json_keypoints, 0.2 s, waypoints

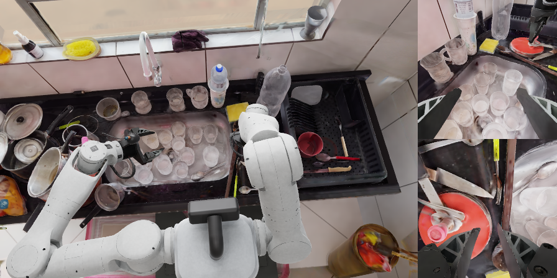R 352 -163 98, 1 0 -100, 27 96 0, 31. L 382 188 183, 39 -72 -57, -88 -47 0, 82. Camera -7 5 1182, 35 -1 -94, -8 -100 -1
{"right": {"points": [351.5, -163.1, 217.7, 345.2, -187.8, 97.6, 359.1, -138.6, 97.7]}, "left": {"points": [335.5, 274.6, 252.1, 336.8, 163.8, 183.4, 426.9, 211.7, 183.6]}}

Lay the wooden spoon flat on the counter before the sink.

{"right": {"points": [354.8, -121.3, 184.9, 347.2, -146.4, 65.0, 361.8, -96.3, 64.9]}, "left": {"points": [336.0, 275.2, 251.4, 337.1, 164.2, 183.0, 427.2, 211.9, 183.0]}}
